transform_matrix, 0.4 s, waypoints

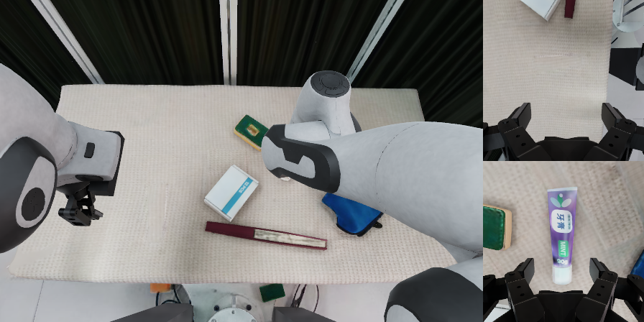R 510 -153 84, 0 0 -100, -41 -91 0, 68. L 328 256 306, -1 1 -100, -100 0 1, 85. Camera 180 2 848, 37 -1 -93, 3 -100 2
right matrix: 0.914 -0.406 0.003 0.510 -0.406 -0.914 0.002 -0.153 0.002 -0.003 -1.000 0.084; gripper: 0.068
left matrix: 0.002 -1.000 -0.009 0.328 -1.000 -0.002 0.014 0.256 -0.014 0.009 -1.000 0.306; gripper: 0.085

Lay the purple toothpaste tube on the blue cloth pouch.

right matrix: 0.913 -0.408 0.001 0.518 -0.408 -0.913 0.000 -0.157 0.001 0.000 -1.000 0.025
